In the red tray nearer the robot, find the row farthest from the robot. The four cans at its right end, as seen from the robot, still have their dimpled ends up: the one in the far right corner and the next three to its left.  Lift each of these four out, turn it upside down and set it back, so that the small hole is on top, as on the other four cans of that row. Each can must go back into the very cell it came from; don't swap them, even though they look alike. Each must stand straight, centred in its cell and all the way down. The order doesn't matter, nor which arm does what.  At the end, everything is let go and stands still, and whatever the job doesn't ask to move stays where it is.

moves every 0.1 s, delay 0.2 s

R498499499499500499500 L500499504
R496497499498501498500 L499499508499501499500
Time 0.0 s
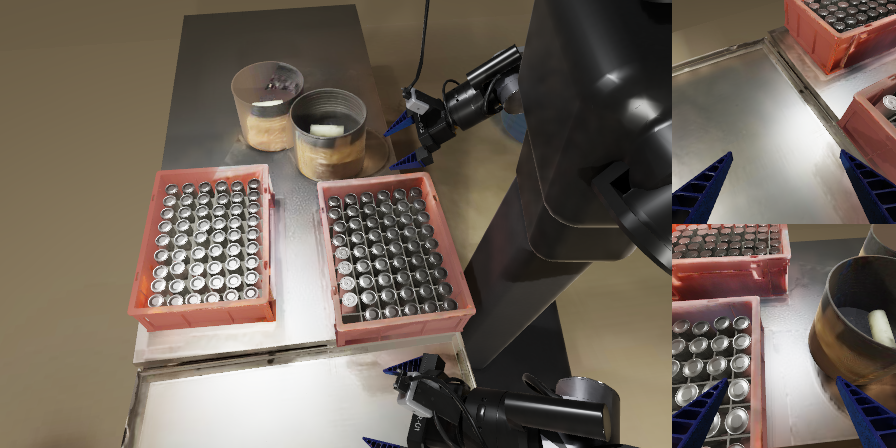C555 R529670421419559496495500600104e647607426 L515671286424559528535501594103e619589253

R489493498496502497495 L498497518499502498492
R484490496494503496495 L497496526499503497492
R479486495492504495490 L496494533499503497486
R478485495491504494493e468528515 L495493537498504496490
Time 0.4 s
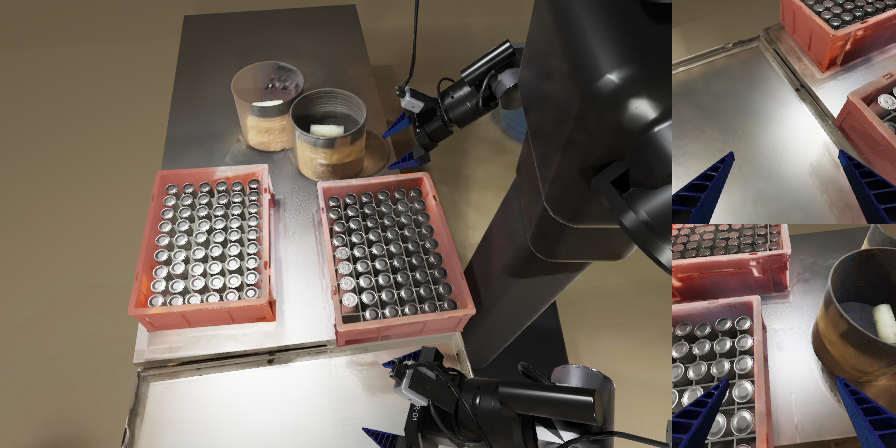C555 R526669420423564495498506600100e642611428 L515671292427562528537501593097e619592254

R480486496493503496500e471522517 L496493532499503497495
R481487496493502496492 L495493532499503498488
R480487495491503494492 L496495535498503496489
R477485496492504494495 L495492540499504496493
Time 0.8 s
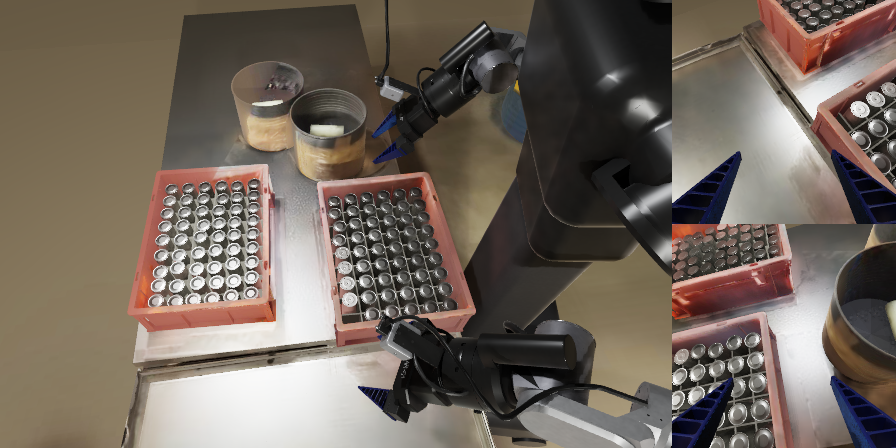C555 R519665417429570490505519598090e630620432 L514669304432567529540502591083e617601258

R484489497495503497500 L496493526500503498500
R486490497494503497492e470509512 L496495526499503498490
R486491496492504494492e462509515 L497498531498503496490
R481487496492504494495 L495494540499504497494
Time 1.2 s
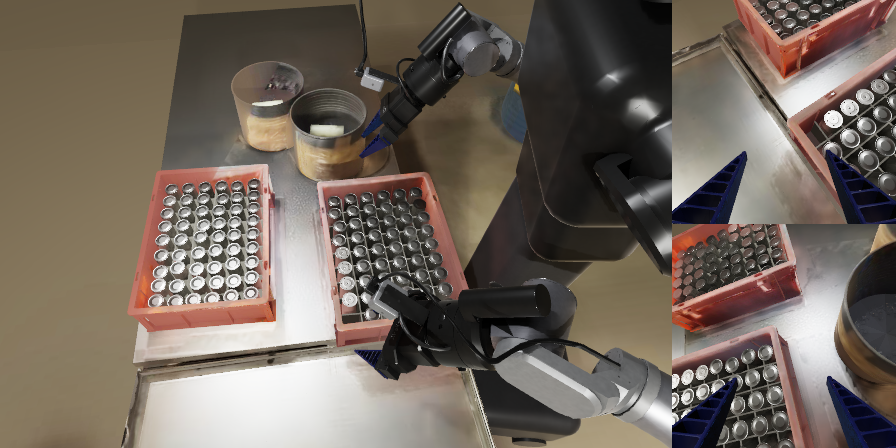C555 R512660415435574485513530594081e613628436 L513668317437572529545502589070e609613263

R484488495491504493491 L495497539499504497491
R487488495490504493492 L496499540499504496492
R490489496491504493495e468498516 L497501536498503496495
R494490496491505493492e474494519 L496503535498503496494
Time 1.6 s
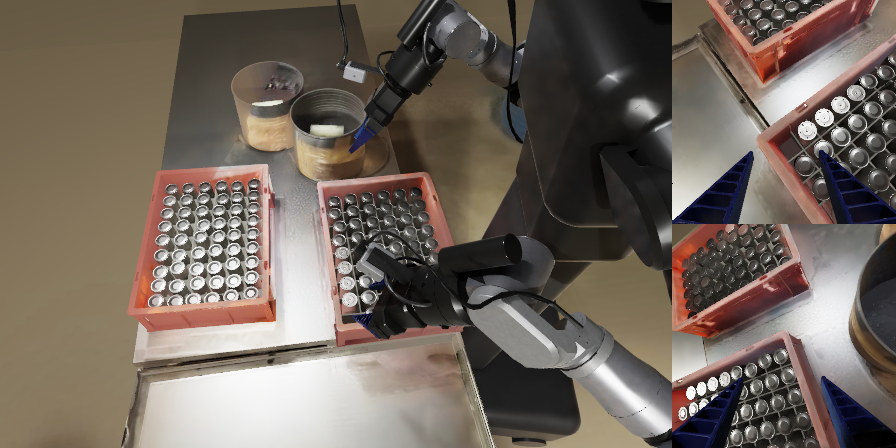C555 R507656413441578479521540589071e601630440 L511667331443576530549502587060e600623271

R497491497491504492492 L496506537499504496494
R499492496491504493495 L497506532499503496500
R500492497491505493491e488492515 L498509531498503496500
R503492495489505492492e491490520 L497510534498504496500
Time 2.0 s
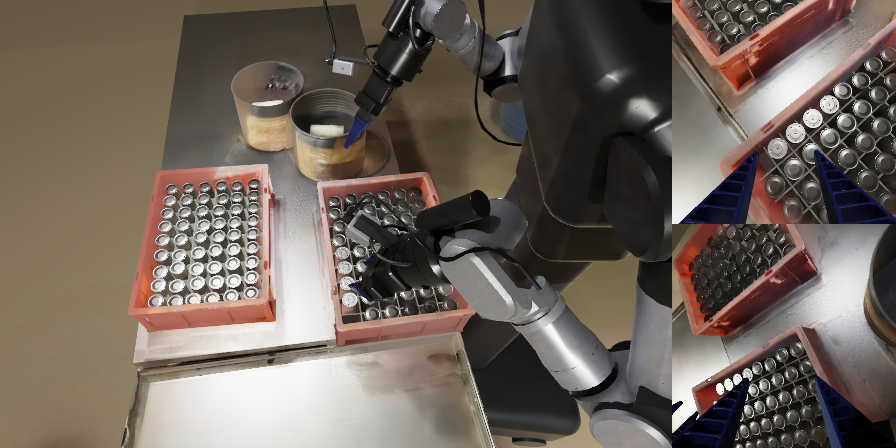C555 R506653411448581471531549582064e592629445 L510669344448580531553501585054e589631282

R503494498492503494495 L497509531498503496500
R503494497493503494493 L497508526498503497493e471503513
R503494497493504494494e496490516 L498508524498503497493e471501507
R501494497493504495500e499487521 L498507520498503498500
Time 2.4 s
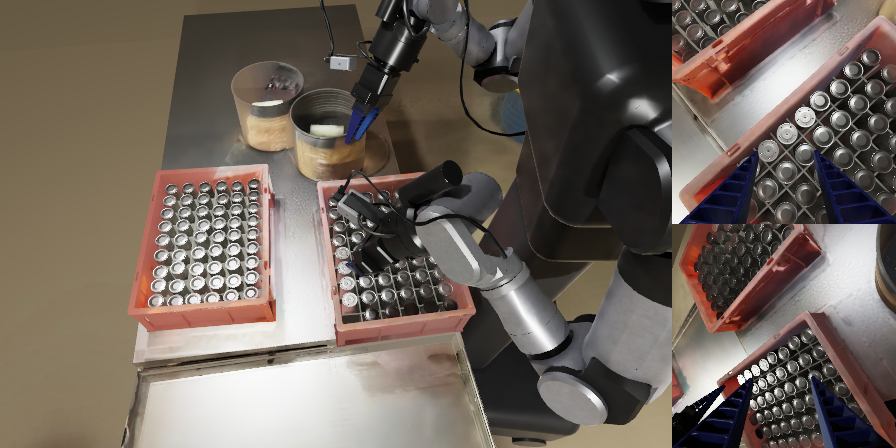C555 R508650409455581463541555572053e588626450 L509673356454583531556500583051e580635291

R502498499496502497500 L499505515
R502499498497501497495 L500504512499501498500
R501498498496501497495e500490514 L499504511e479497500
R500497499497501498500e501487518 L499503510500501498500e477496496
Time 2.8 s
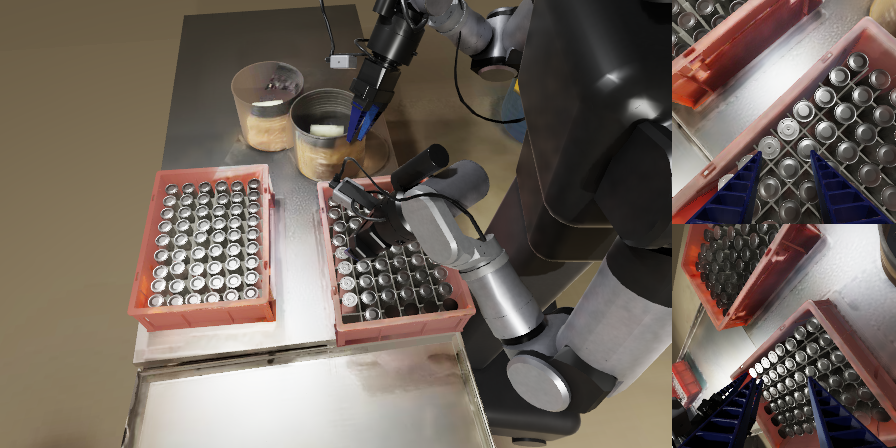C555 R509649407458581459547558566049e587623455 L508675362457585530558501582048e572635294

R502499500498501498500 L499503506
R503500499 L500502506
R501500500499501499500 L500502505499501499500
R500499500498501499500e501492510 L499501505e484496497
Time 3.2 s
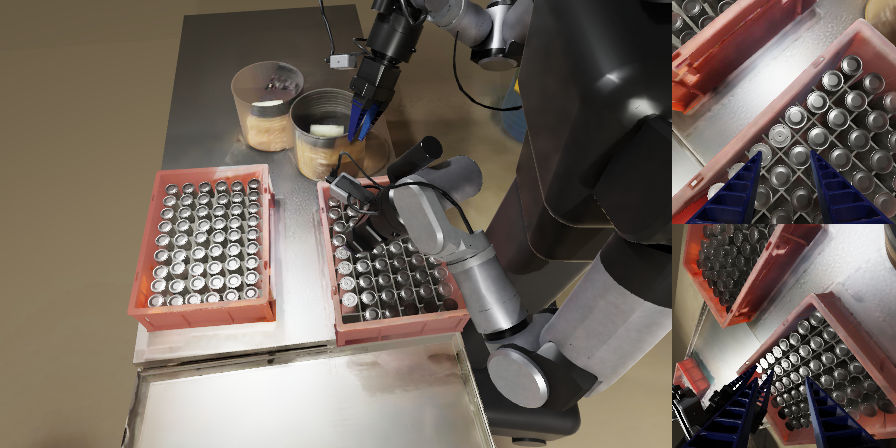C555 R509648407460580456549560563046e587620459 L508676366459586530559500581048e566634294

R501499500498501498500e501490512 L500501506e483495495
R502501500 L499502504
L500502504
hold
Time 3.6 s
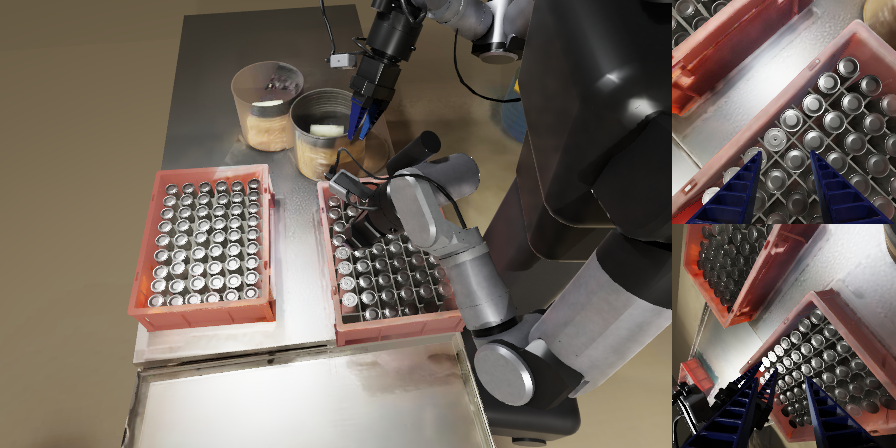C555 R509647407461580455551560561046e588618461 L508676368459586530559500581048e563633294

Le494498498
Le494498498
hold
hold
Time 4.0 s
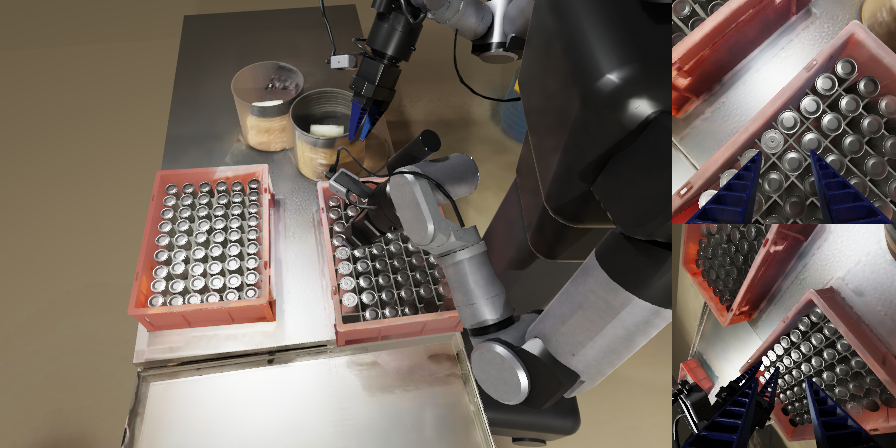C555 R509647406461580455551560562046e588618461 L508677368459586530559500581048e562633294

hold
L497510503
L494520507499501499500
L494524508
L494522509
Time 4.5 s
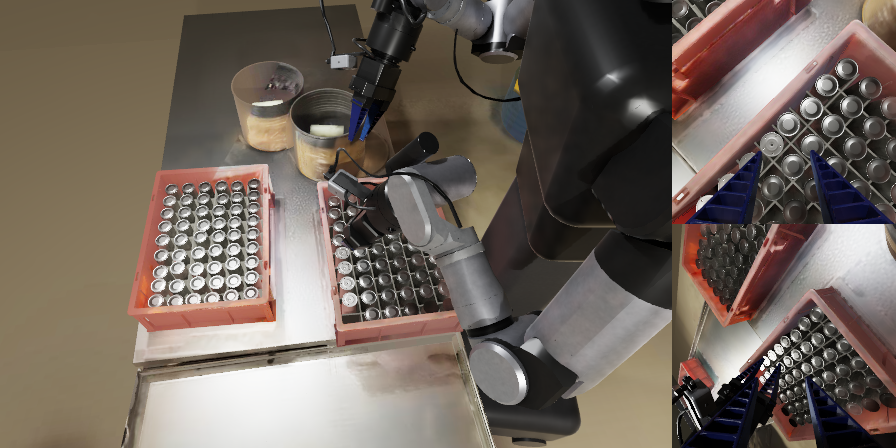C555 R509647406461580455551560562046e588618461 L506681369460587530560500580048e561633294

L496513504e492497498
L496510503e490496497
L494511504
L497509503
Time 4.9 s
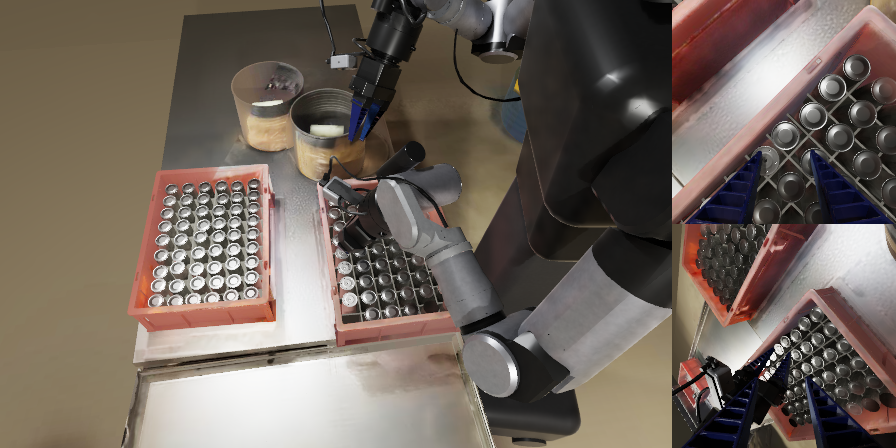C555 R509647406461580455551560562046e588618461 L504687372460587530560500580048e559632295

L498507503
L497507504
L497508503e492497498
L498504503e490496497
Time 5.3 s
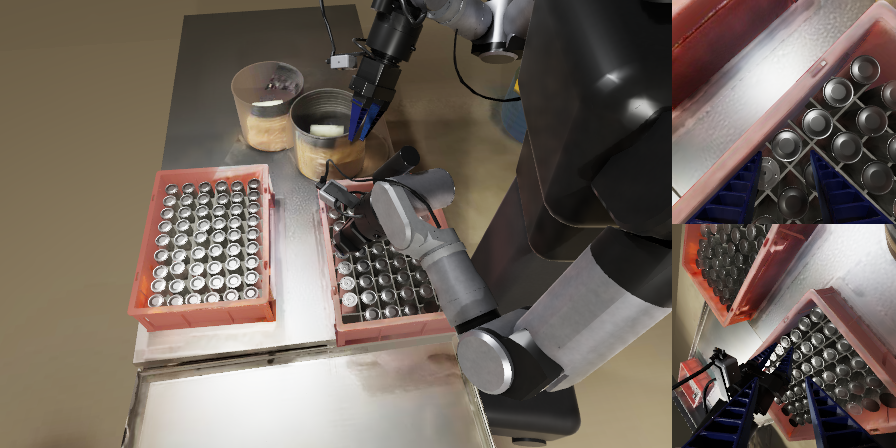C555 R509647406461580455551560562046e588618461 L503691373461587530560500580048e557632295

L498503501500501501486
L498504501500501500486
L498505500500500500492
L497504501
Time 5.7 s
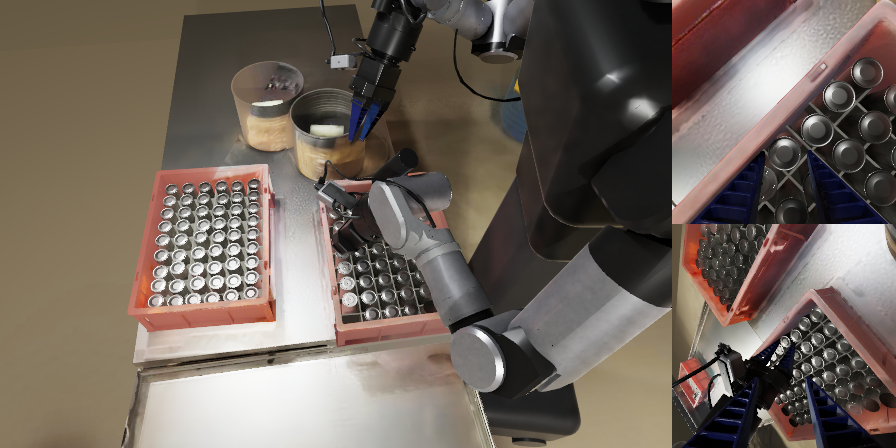C555 R509647406461580455551560562046e588618461 L502692374461587530560500580035e555631295

L498504502
L499504502e492497500
L499502502e492497499
hold
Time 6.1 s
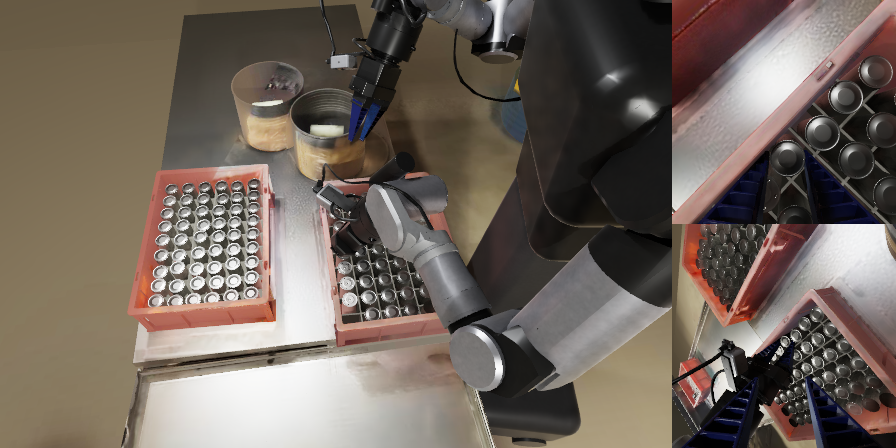C555 R509647406461580455551560562046e588618461 L502694375460587530560499580034e554631295

hold
hold
L500500500500500500465
L500500500500500500465
